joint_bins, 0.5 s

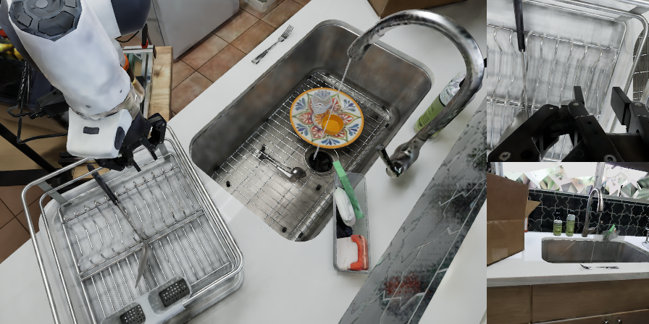R joints -20 -16 -43 -122 -10 109 -5, 190 -453 426, 0 2 -100, 81 58 1, 35. Camera 367 -756 976, 3 46 -89, 100 -8 0

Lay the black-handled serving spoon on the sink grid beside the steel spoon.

124 146 109 135 137 136 103 103
